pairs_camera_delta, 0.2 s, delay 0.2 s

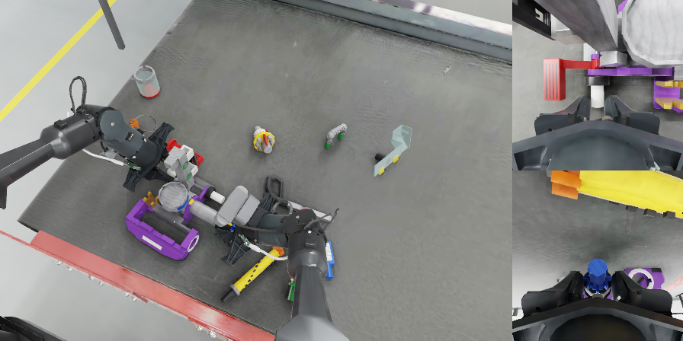R -58 116 767, -63 6 77, -50 73 -46, 30. L -205 -2 843, 35 39 85, -49 85 -19, 16. Camera 760, 0 -49 -87

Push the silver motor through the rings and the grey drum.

R: position x=-12 y=-9 z=+2 rotation rx=+0.7 ry=+0.2 rz=+0.2 grip=-30 | L: position x=+0 y=+0 z=+0 rotation rx=+0.0 ry=+0.0 rz=+0.0 grip=-16
